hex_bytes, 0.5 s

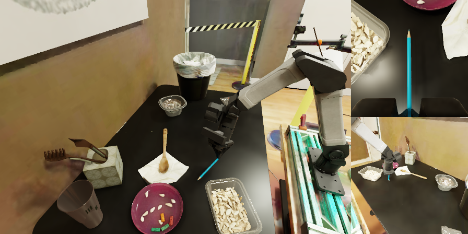R 169 583 482, -31 87 -38, -71 5 70, 4. Camera 652, -2 60 80, 100 4 0

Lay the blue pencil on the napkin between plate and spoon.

AD196E9D16CF7E7A0FFFF
